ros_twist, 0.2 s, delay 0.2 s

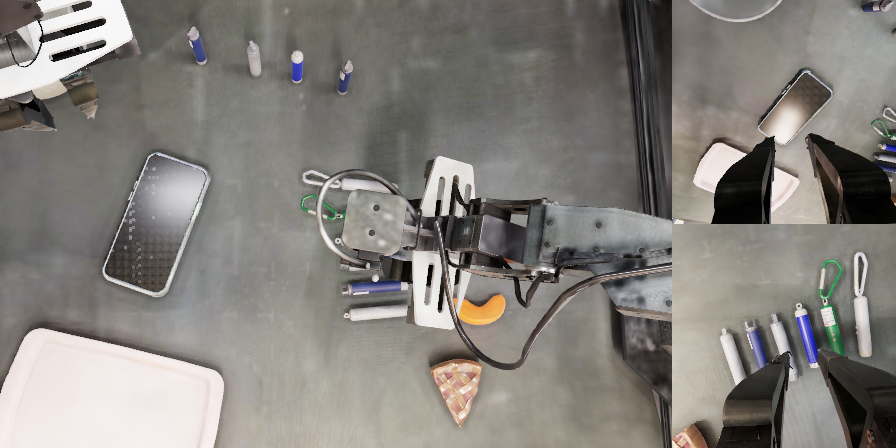R 79 -100 66, 9 40 -91, 99 -15 3, 19. L 168 184 201, 0 2 -100, 37 -93 -1, 25. Camera -3 1 701, 16 -7 -98, 0 -100 7

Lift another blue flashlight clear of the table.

right_twist: {linear: {x: 0.121, y: -0.002, z: -0.010}, angular: {x: 0.61, y: -0.16, z: -0.34}}
right_gripper: {position: 0.018}
left_twist: {linear: {x: 0.000, y: 0.000, z: 0.000}, angular: {x: 0.00, y: 0.00, z: 0.00}}
left_gripper: {position: 0.026}
